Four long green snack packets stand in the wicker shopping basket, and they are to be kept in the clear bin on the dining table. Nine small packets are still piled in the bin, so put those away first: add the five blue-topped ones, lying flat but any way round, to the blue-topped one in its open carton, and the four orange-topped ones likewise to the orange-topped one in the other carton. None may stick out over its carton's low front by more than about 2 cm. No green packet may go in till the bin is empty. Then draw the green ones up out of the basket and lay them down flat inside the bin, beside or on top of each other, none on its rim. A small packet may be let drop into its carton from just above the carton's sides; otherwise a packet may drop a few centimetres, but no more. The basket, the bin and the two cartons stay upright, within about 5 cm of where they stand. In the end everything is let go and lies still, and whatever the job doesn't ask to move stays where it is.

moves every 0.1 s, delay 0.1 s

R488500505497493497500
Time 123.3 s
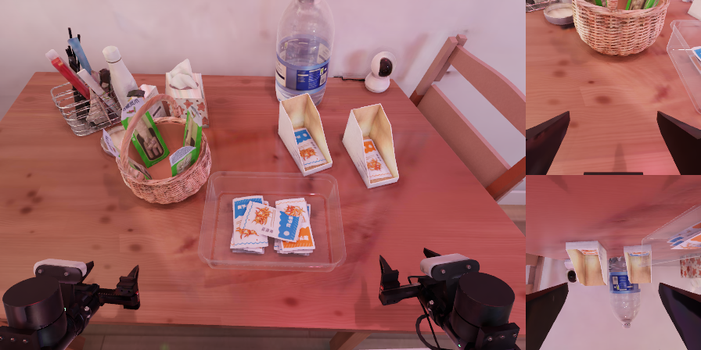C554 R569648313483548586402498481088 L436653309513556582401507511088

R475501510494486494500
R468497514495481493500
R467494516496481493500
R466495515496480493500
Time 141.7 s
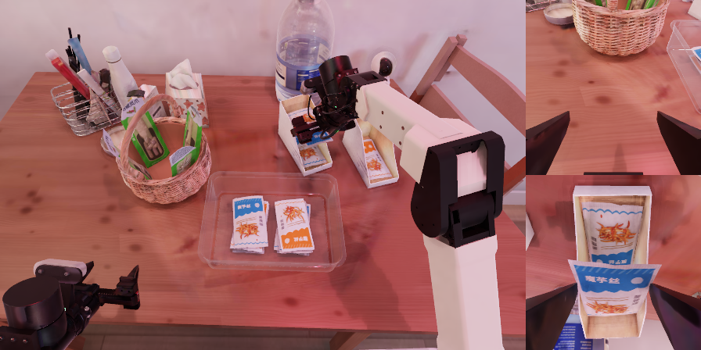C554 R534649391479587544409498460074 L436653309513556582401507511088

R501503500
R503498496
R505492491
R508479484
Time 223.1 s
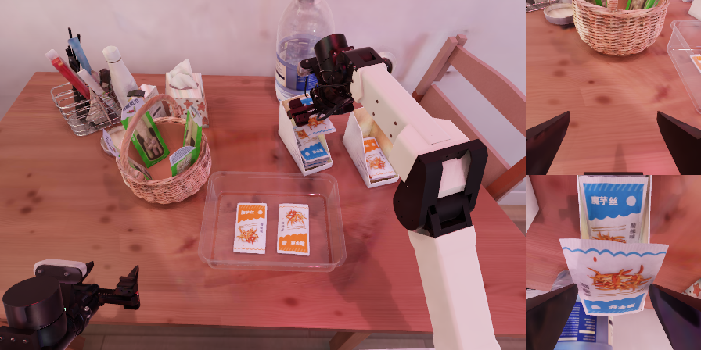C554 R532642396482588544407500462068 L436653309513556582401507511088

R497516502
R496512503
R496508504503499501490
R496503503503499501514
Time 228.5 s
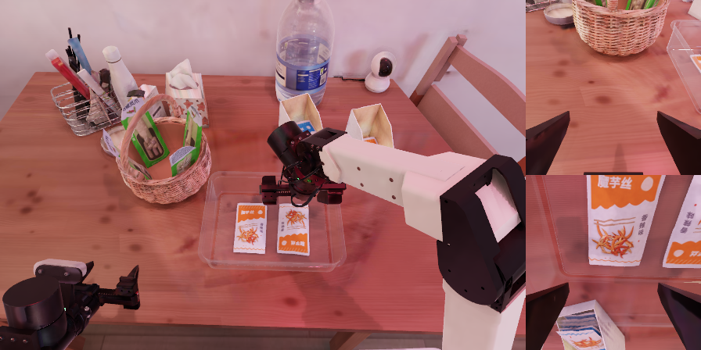C554 R523658348498596529400499497086 L436653309513556582401507511088

R501503491499504499500
R502503493499503499500
R502503493500503499500
R501504493500503499500
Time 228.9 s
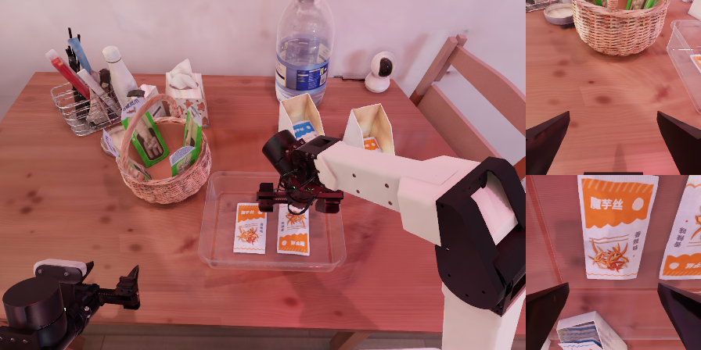C554 R522660345499596527400499501086 L436653309513556582401507511088

R501503494500503499500
R501503495500503498500
R502503495499503498500
R503503497
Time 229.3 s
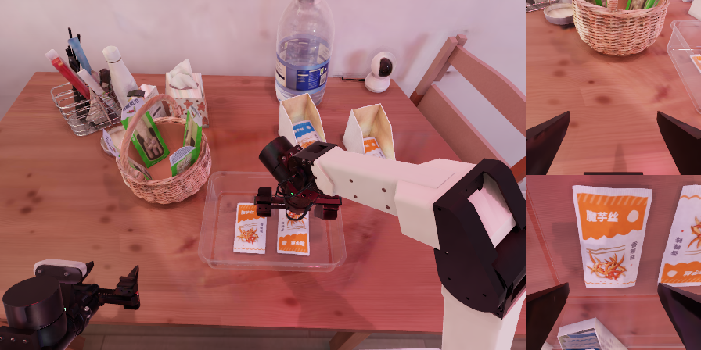C554 R521661342500596527400499503086 L436653309513556582401507511088

R504501498
R504500499
R504500499
R503500499
R504500499
R504500499
R504500499
R504500499
R504500499
R503500499
R503500500
R503500500
R503500500
R503500500
R503500500
R502500500
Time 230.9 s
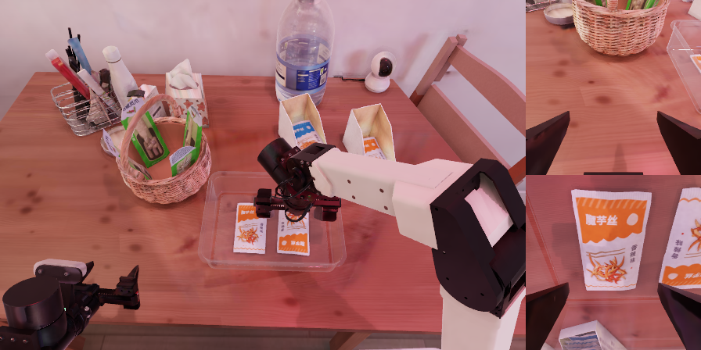C554 R521662342501597526400500504086 L436653309513556582401507511088

hold
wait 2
R501507494
R501514488
R499519490
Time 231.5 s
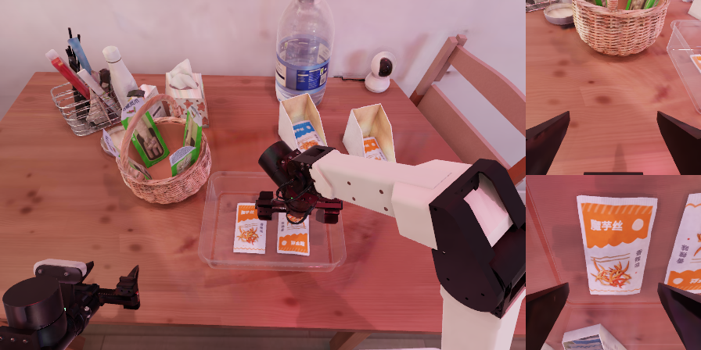C554 R522664340503597525400502505086 L436653309513556582401507511088

R497518497
R498517501
R498516500
R498511501
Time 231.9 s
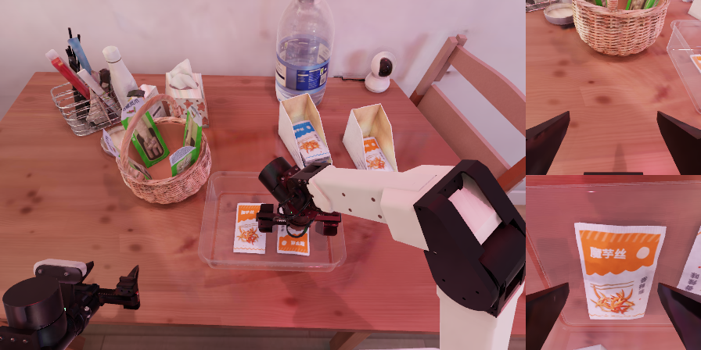C554 R522671338503597525400501505086 L436653309513556582401507511088

R498507501
R499505500
R500504499
R500504498500500500464
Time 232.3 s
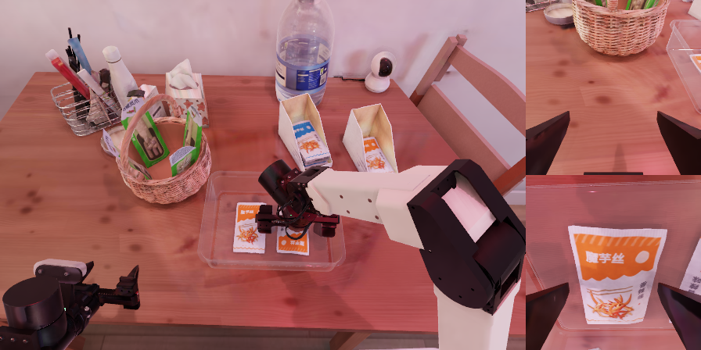C554 R522672339501596526400500505086 L436653309513556582401507511088

R500504498500500500464
R501504497499500500477
R501504497499500500482
R501495497499499499482
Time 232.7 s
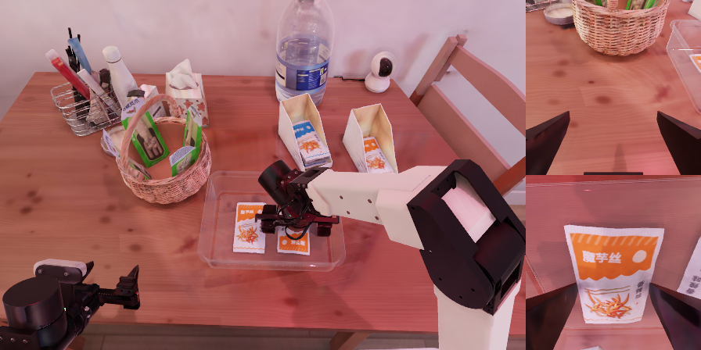C554 R521672339501596528400500505069 L436653309513556582401507511088

R501486497498499499482
R504468499
R506453501
R509449501
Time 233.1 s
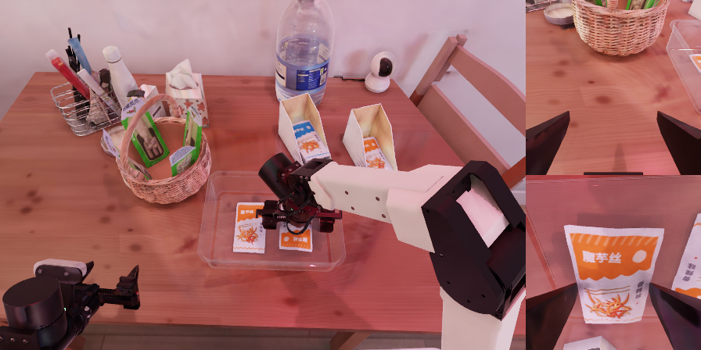C554 R522665339502596527400501505069 L436653309513556582401507511088

R510452500
R506472498
R502491497
R500501497
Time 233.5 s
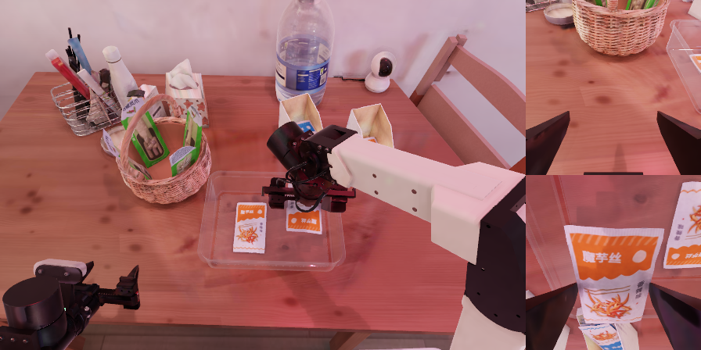C554 R525650340502596527400501506069 L436653309513556582401507511088

R499500498
hold
hold
hold
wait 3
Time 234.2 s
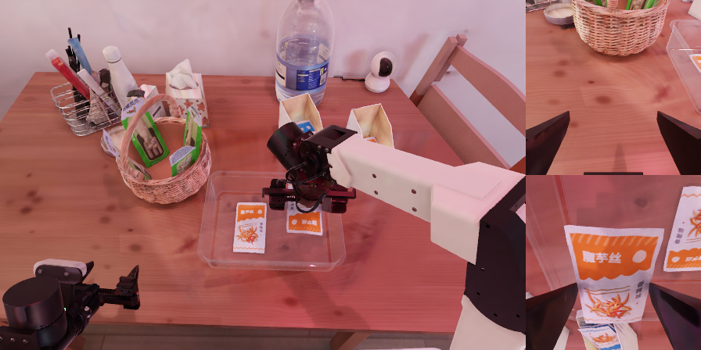C554 R525650340502596526400501505069 L436653309513556582401507511088

hold
R510498509501498501490
R521496518502497501490
R526494524504496501490
R526493525504494500490
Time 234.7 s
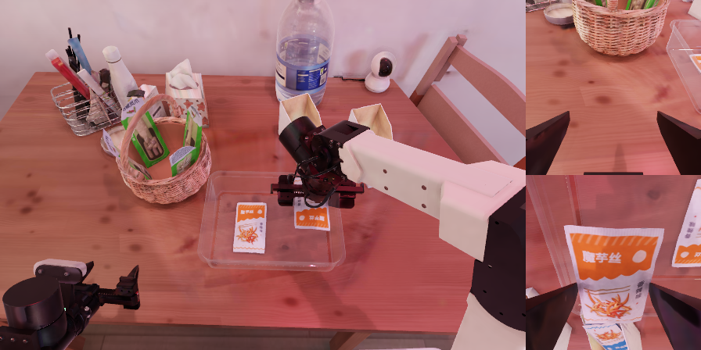C554 R531649343501596527400500503069 L436653309513556582401507511088

R524494524503493500490
R524494525503493501490
R523493526504494501490
R523493526504494501490
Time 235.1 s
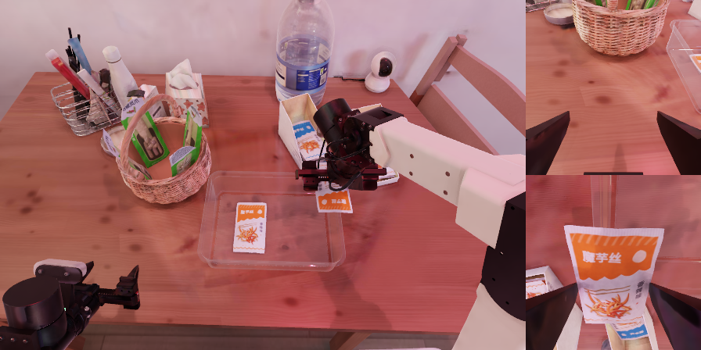C554 R542647352499595530400500497069 L436653309513556582401507511088

R523493526504493501490
R523494527504493501490
R523494527504493501490
R523494527503494501490
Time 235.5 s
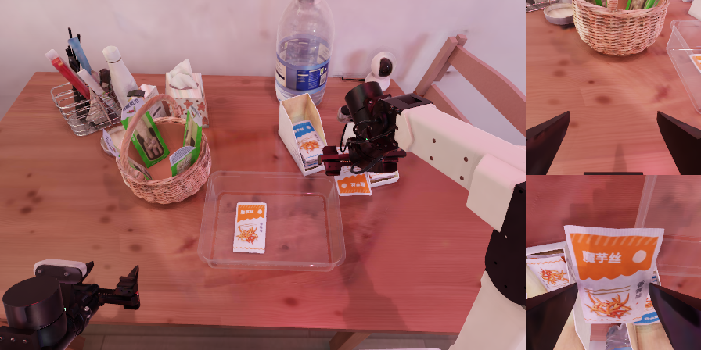C554 R552645361497594533400500491069 L436653309513556582401507511088

R522494527503494501490
R522495525503494501490
R520496523503494501490
R519496523503494501490
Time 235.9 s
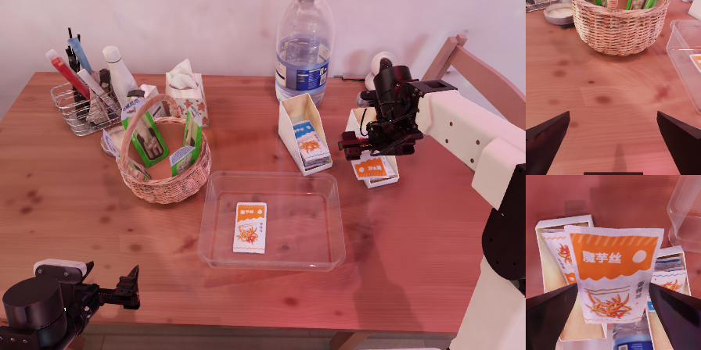C554 R563643371493593537401499484069 L436653309513556582401507511088

R517497522502494501490
R516497521502494501490
R513498519502495501490
R511498518502496501490
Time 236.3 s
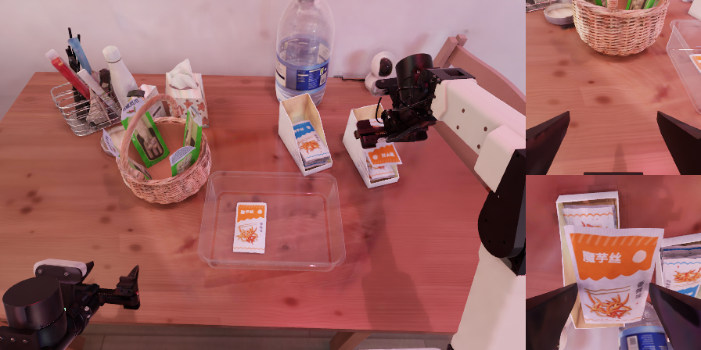C554 R569642378491592539402500479069 L436653309513556582401507511088

R508499517502496501490
R507500516501496501490
R504501514501497501490
R502502512
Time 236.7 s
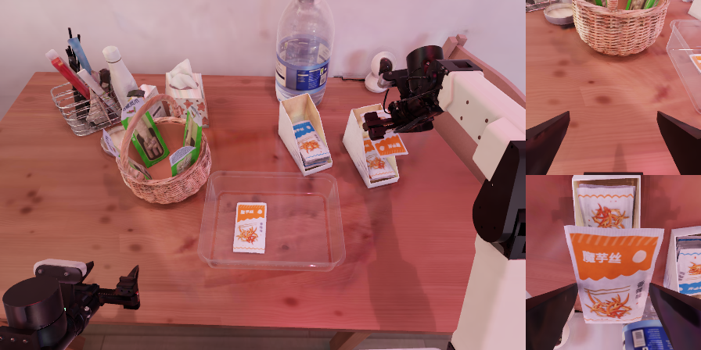C554 R573641384490591540403500475069 L436653309513556582401507511088

R499506509
R498510506
R498513505
R498515504
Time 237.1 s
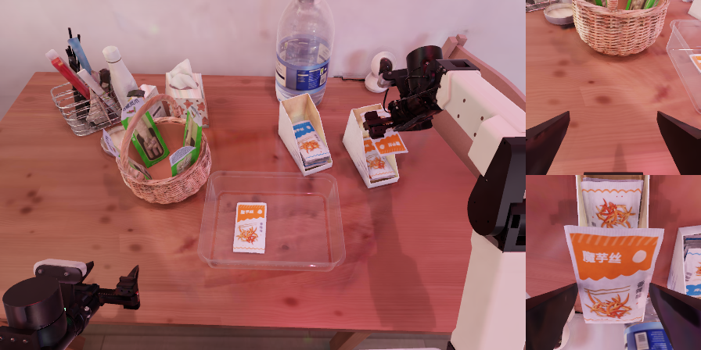C554 R574644386490591540403500475069 L436653309513556582401507511088

R497515503
R497513503
R497508504502498501514
R497503504501499501511
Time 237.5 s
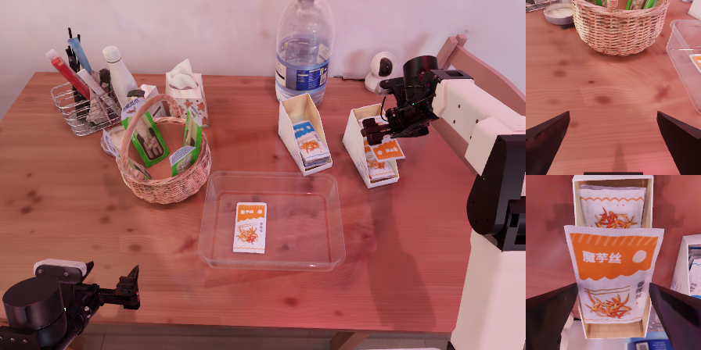C554 R574649386490591540403500474071 L436653309513556582401507511088

R497501503501499501507
R498501502
R499495497
R500489492
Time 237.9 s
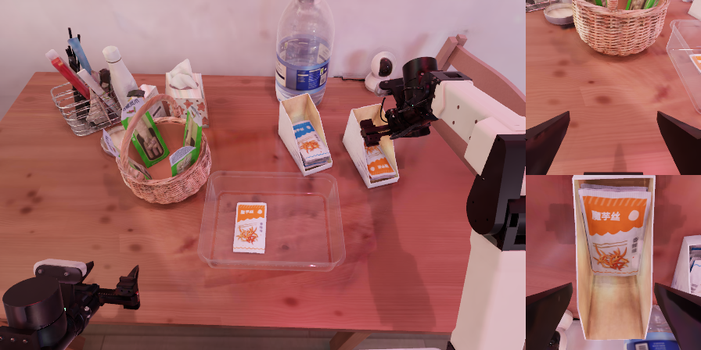C554 R574649386489591540403500474079 L436653309513556582401507511088

R502477486
R504469481
R502479487
R500494495
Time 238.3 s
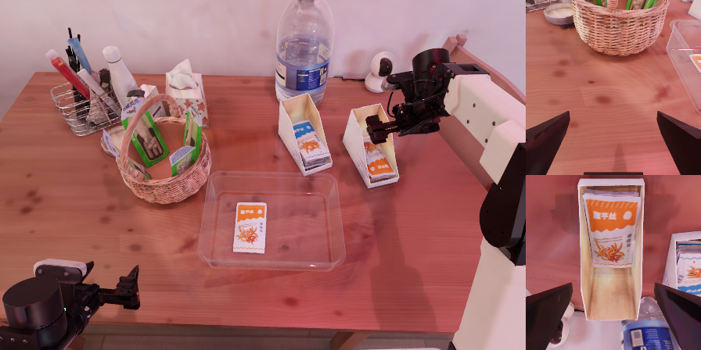C554 R575638381489590541404501474079 L436653309513556582401507511088

R499503499
R497502500
R497502501
R497501501
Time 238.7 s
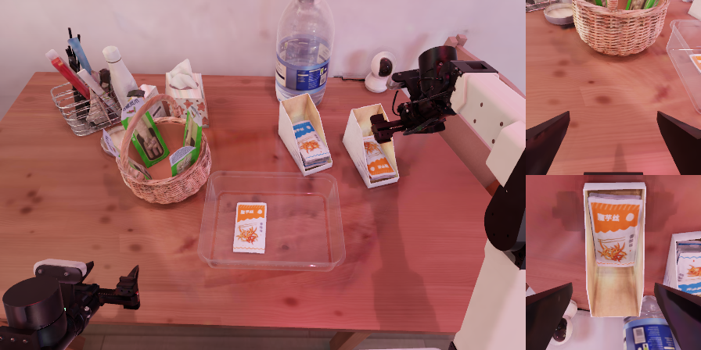C554 R576639380489591541403500474079 L436653309513556582401507511088

R497501501
R497501501
R497501501
R497501501
R498501501
R498501501
R498501501
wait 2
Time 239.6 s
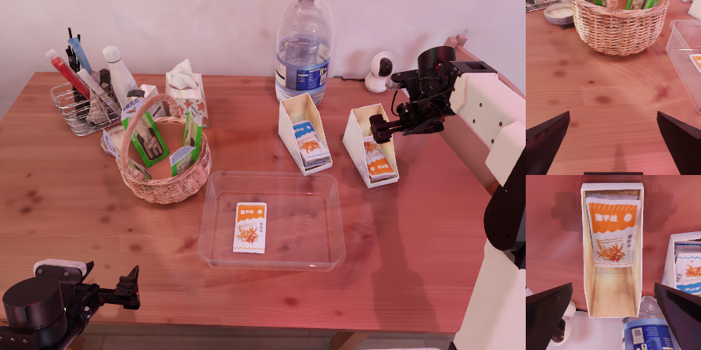C554 R575639380489591540404500474079 L436653309513556582401507511088

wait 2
R489503495500501500500
R477506488499503500500
R470506484499504500500
R471505485499505500500
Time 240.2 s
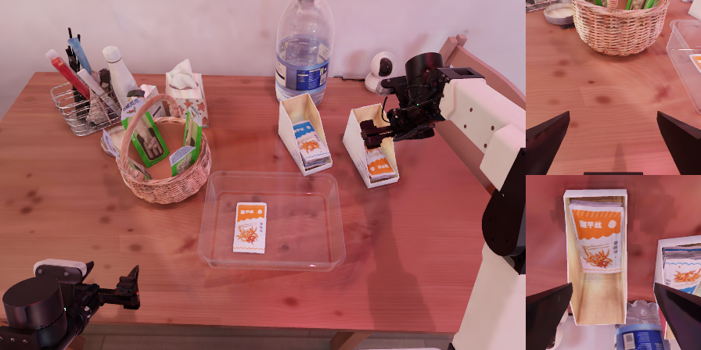C554 R569642377488591539404499474079 L436653309513556582401507511088

R474505485499505499500
R474506485499505499500
R473505485500506499505
R473506485500506499505
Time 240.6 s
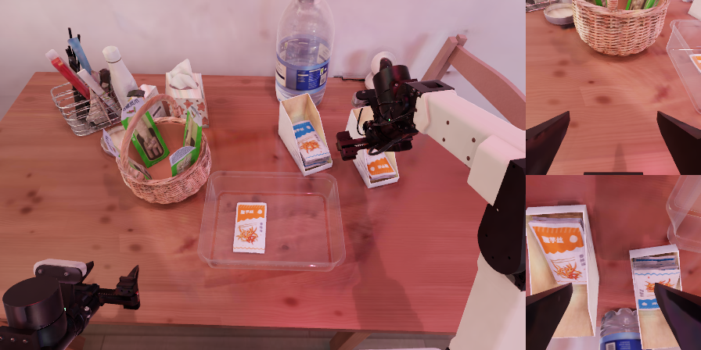C554 R557644371490592537403498477080 L436653309513556582401507511088

R473505486499506499500
R474506486499506499500
R475506484499506499500
R475507484499506499500
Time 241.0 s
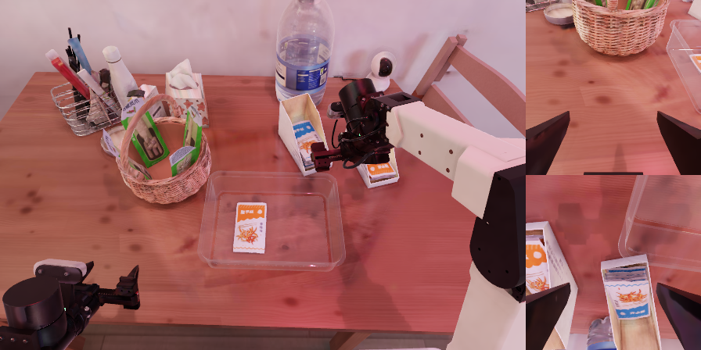C554 R545647365492593536402498482084 L436653309513556582401507511088

R474505486500506499500
R474506485500506499500
R474507485499505499500
R475508485499506498500
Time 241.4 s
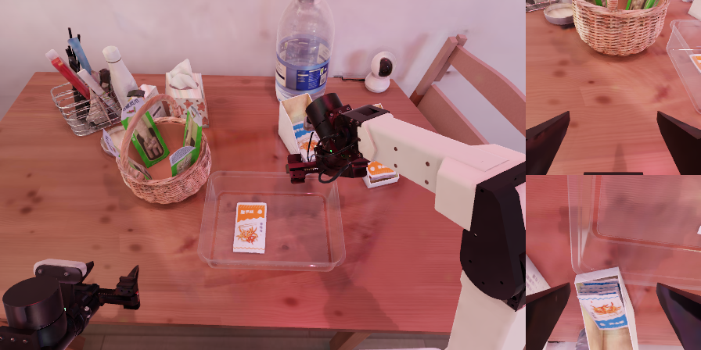C554 R533650359493594535401498486084 L436653309513556582401507511088

R475508485499506498500
R475507485499506498500
R475507486499506498500
R476507485499506498500
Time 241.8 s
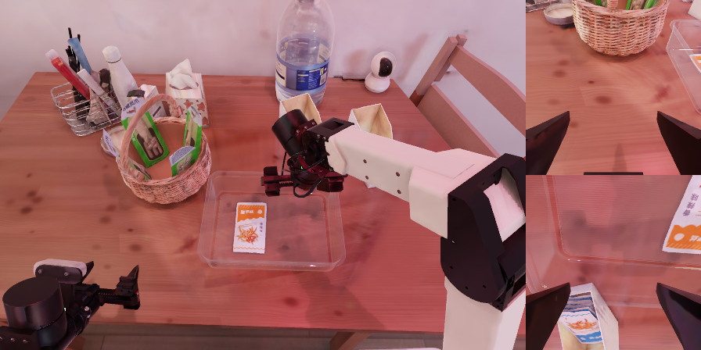C554 R520654352496595532400499491084 L436653309513556582401507511088

R477507486499506498500
R478507487500506498500
R480506488500505498500
R483506489500505498500
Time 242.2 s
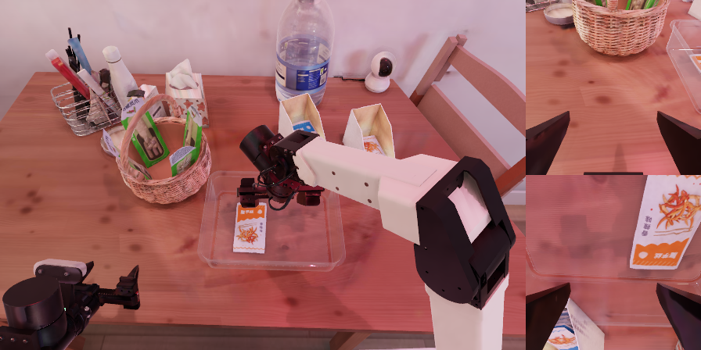C554 R510657347497595531400499495084 L436653309513556582401507511088

R491503494500504498500
R494503495500504498500
R494503496500503498500
R493503495500503498500
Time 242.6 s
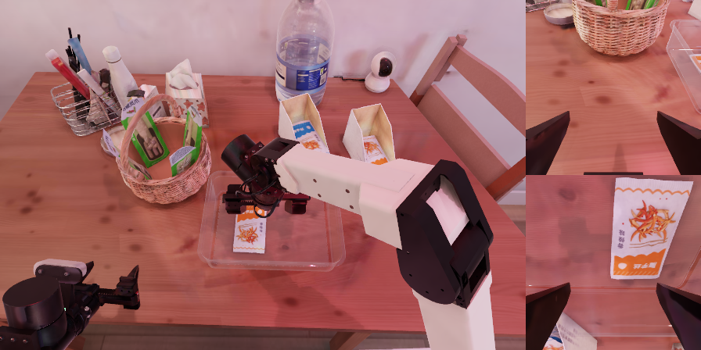C554 R504659344498595530400498498084 L436653309513556582401507511088

R497502497501502498500
R499501498501502498500
R499502499501502498500
R498503499501502497500
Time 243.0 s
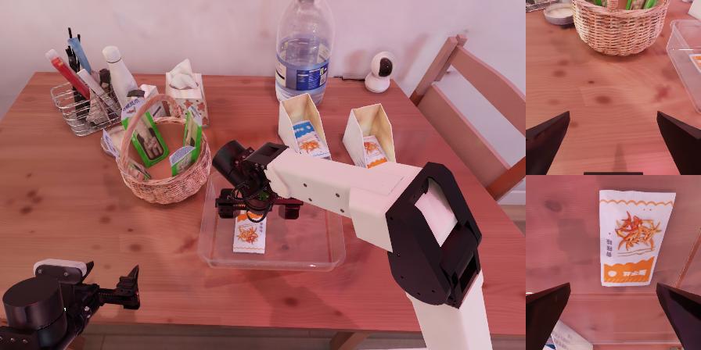C554 R501660342498596529400498499084 L436653309513556582401507511088

R498503499501502497500
R499502498501502498500
R501501499501502498500
R502500501
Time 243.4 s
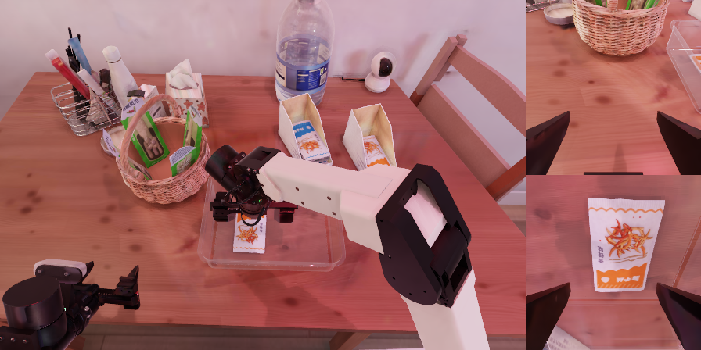C554 R499661341499596529400499500084 L436653309513556582401507511088

R504500502
R505499502
R505499502
R505499502
R505499502
